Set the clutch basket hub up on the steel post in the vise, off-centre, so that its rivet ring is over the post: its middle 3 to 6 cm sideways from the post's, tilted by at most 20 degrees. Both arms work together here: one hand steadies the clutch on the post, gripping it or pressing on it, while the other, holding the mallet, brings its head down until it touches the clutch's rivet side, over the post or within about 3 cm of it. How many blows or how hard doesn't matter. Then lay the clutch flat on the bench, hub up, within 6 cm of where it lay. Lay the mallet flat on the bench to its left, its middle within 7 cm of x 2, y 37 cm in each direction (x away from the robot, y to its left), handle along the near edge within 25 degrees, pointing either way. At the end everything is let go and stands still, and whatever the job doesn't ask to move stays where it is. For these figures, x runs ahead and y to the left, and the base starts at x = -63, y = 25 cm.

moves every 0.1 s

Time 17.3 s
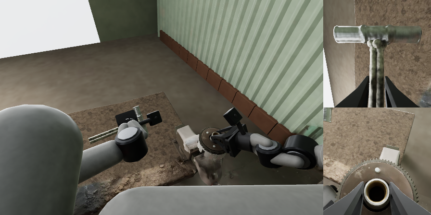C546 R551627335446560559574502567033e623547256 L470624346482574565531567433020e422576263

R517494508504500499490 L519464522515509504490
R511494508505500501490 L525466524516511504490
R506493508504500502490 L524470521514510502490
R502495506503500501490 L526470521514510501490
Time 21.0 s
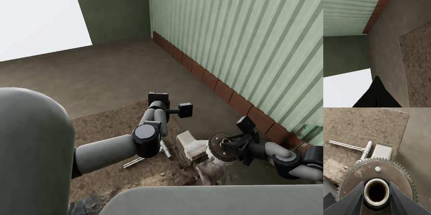C547 R556630330443558558572501570033e622539258 L501608364515541590500591459000e426576276

R501499491500498500490 B515510491
R501500489 B515511491
R500500489500497500490 B515511491
R500500489 B515511490
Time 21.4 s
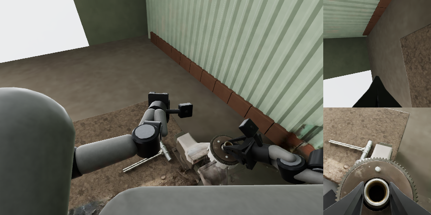C547 R556629322442559557570500571033e620536252 L499607359516541590500591459000e425575271

R500499490 B515511490
R501499490500498501490 B515510490
R500500493 B511508494
R500500496 B507505497
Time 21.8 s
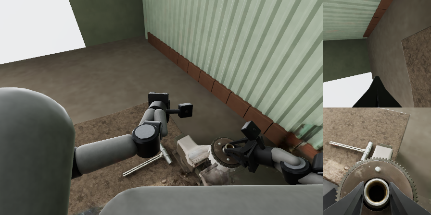C546 R558627323441558556569501572033e622532255 L501605363516541590500591459000e426573274

R501501497
R501501497
R500501497
R500501497
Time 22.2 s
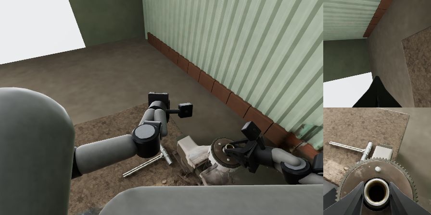C546 R558627322440558556569501573033e622532255 L501605362515541590500591459000e427573274

hold
hold
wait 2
L497504498497499499514
L495509495494498498508
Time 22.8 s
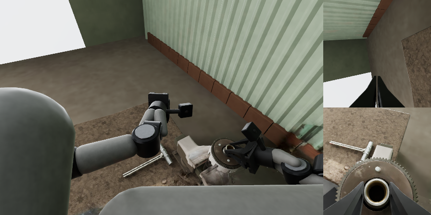C546 R558627322440558555569501573033e622532255 L501605362516542589501590457005e426573274

L489518490489496496515
L483527486484495495508
L479531484481494494518
L479532483481493494514
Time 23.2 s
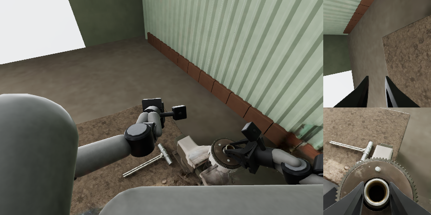C546 R558627322440558555569501573033e622532255 L496614358515558580511579440024e424574270

L480532482481493495521e492496492
L481533481480494495514e492495494
L481530485482494495516
L483530488484494495510
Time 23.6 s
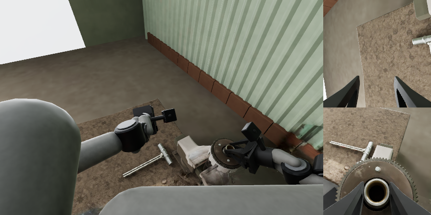C546 R558627322440558555569501573033e622532255 L488625353513573567521564426045e422573267

L492525487488496496506
L495528490488497497500
L494533492486496496500e503504503
L494532493488496496500e503503503
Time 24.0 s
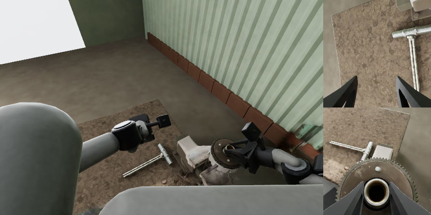C546 R558627322440558555569501573033e622532255 L484639348514585550530545416050e422576266

L498529494489496496500
L498532496488495495500
L498530496488496496500
L499533492488497496500
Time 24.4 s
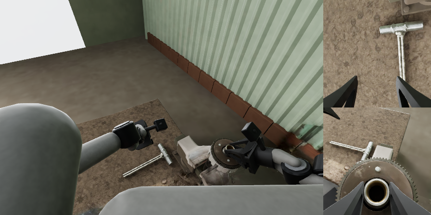C546 R558627322440558555569501573033e622532255 L483651347516591539537531412050e425579267

L500534493487496495500
L498532493488496495500
L502531495490497496500
L504534496491497496500
